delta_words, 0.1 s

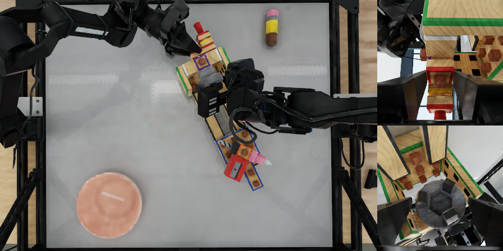R 53 603 110, -61 66 44, -79 -48 -37, 78. L 17 603 189, 84 1 -55, -1 100 0, 31. Camera 716, -1 100 1, 100 1 0

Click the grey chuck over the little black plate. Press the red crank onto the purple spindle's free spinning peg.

R right 15 up 16 near 9 tipaway 0 open 1 L right 0 close 31
